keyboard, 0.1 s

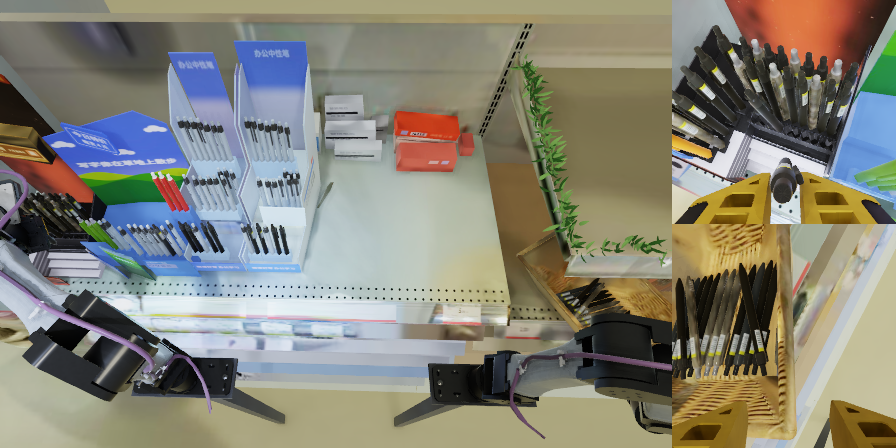R 610 917 140, 44 74 51, 45 31 -84, 37. L -597 682 367, -32 70 64, 94 12 33, 10. Camera 1033, -2 88 48, 100 2 0

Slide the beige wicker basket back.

L> x10
